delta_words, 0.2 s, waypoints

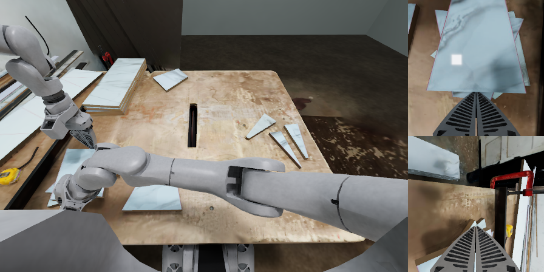R -459 553 192, -71 70 1, -70 -71 -1, 0. L -466 549 422, 0 100 -2, -100 0 0, 0. Base. Head 0 48. Camera 635, 0 75 66, 100 0 0

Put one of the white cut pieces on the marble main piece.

R right 2 down 6 away 8 tipaway 1 cw 1 L down 6 near 7 tipnear 2 B500500500 E500499
